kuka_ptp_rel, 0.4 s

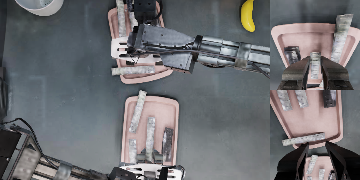R joints -13 27 -8 0 71 76, 109 -10 72, 0 -1 -100, -1 -100 1, 31. L joints -22 44 -24 19 78 63, -137 -25 21, 32 -1 -95, 3 100 0, 17. Camera -8 -11 854, 5 3 -100, 2 -100 -3

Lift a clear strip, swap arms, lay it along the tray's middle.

R: PTP_REL {A1 0.01, A2 0.01, A3 0.11, A4 0.04, A5 -0.07, A6 0.00}
R: GRIP(30.5)
L: PTP_REL {A1 0.05, A2 -0.11, A3 0.24, A4 0.03, A5 -0.13, A6 0.01}
L: GRIP(10.8)
